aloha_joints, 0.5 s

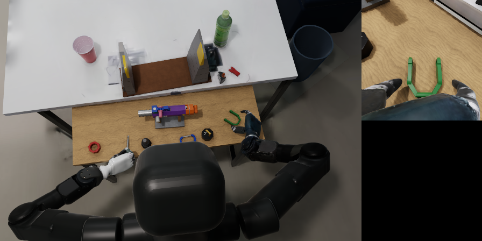R joints -41 -56 86 -14 65 24 -72, 407 -286 -20, 48 57 -67, 77 -64 2, 70, tips -19 85 159, -24 171 172, -25 101 110, -42 106 103, -57 111 98. L joints -16 61 -58 -21 125 -5 9, 306 207 -22, 66 -1 -75, -13 -99 -10, 47, tips 7 88 166, 3 146 183, 26 102 112, 42 102 104, 58 110 101. Camera 7 -12 1219, 32 -2 -95, -11 -99 -1
[-0.284, 1.065, -1.011, -0.365, 2.189, -0.080, 0.157, 0.63, 0.007, 0.088, 0.166, 0.003, 0.146, 0.183, 0.026, 0.102, 0.112, 0.042, 0.102, 0.104, 0.058, 0.110, 0.101, -0.711, -0.971, 1.501, -0.247, 1.142, 0.419, -1.255, 0.93, -0.019, 0.085, 0.159, -0.024, 0.171, 0.172, -0.025, 0.101, 0.110, -0.042, 0.106, 0.103, -0.057, 0.111, 0.098]

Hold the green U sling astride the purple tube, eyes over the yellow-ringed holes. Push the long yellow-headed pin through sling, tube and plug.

[-0.288, 1.022, -1.022, -0.305, 2.211, -0.067, 0.174, 0.46, 0.007, 0.090, 0.166, 0.004, 0.140, 0.181, 0.026, 0.102, 0.112, 0.042, 0.102, 0.104, 0.058, 0.110, 0.101, -0.737, -0.930, 1.570, -0.184, 1.148, 0.360, -1.253, 1.00, -0.019, 0.085, 0.159, -0.024, 0.171, 0.172, -0.025, 0.101, 0.110, -0.042, 0.106, 0.103, -0.057, 0.111, 0.098]
